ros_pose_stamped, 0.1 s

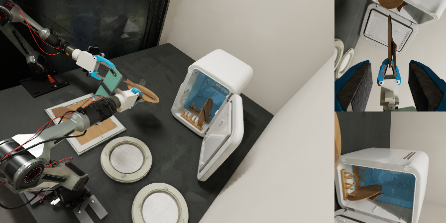R 335 -139 251, 78 47 -43, 40 16 90, 2. L 279 61 228, 55 -84 -1, 36 23 90, 50. Camera -44 -707 863, 52 50 -69, 83 -50 27
right_pose: {position: {x: 0.3350, y: -0.1390, z: 0.2505}, orientation: {x: 0.442, y: 0.720, z: 0.476, w: 0.247}}
right_gripper: {position: 0.0025}
left_pose: {position: {x: 0.2785, y: 0.0610, z: 0.2275}, orientation: {x: 0.620, y: 0.346, z: 0.049, w: 0.702}}
left_gripper: {position: 0.0495}

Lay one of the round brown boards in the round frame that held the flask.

right_pose: {position: {x: 0.3314, y: -0.1363, z: 0.2601}, orientation: {x: 0.409, y: 0.735, z: 0.475, w: 0.260}}
right_gripper: {position: 0.0000}
left_pose: {position: {x: 0.2785, y: 0.0609, z: 0.2275}, orientation: {x: 0.621, y: 0.345, z: 0.049, w: 0.702}}
left_gripper: {position: 0.0496}
